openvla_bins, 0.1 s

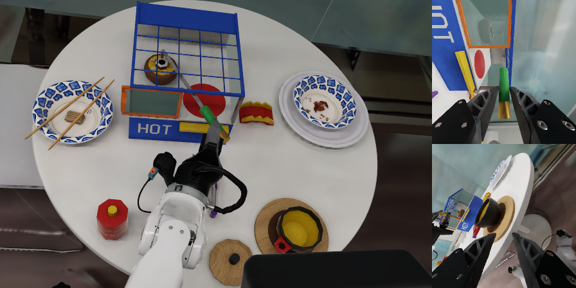R 206 284 868, -28 -55 78, 48 63 61, 29. L -2 -39 840, 21 -81 55, 19 -51 -84, 18. Camera 856, 19 -52 -83

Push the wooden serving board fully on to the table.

128 128 128 137 145 104 109 128 128 128 128 128 128 0
